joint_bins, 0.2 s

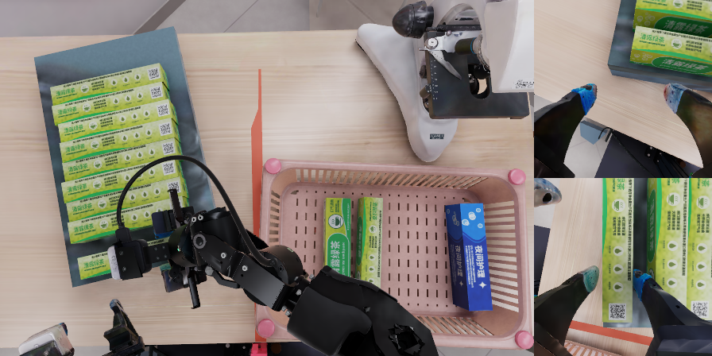R joints 51 -4 -80 47 32 44 -32, 260 144 111, -12 54 -83, 98 21 0, 41. L joints 48 -13 -7 119 -22 21 22, 169 253 125, 66 27 -70, 38 -93 -1, 79. Camera 292 -18 714, 13 -1 -99, -3 -100 0

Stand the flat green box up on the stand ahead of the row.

129 133 132 142 137 126 114 112 128 128 128 128 128 128 128 221
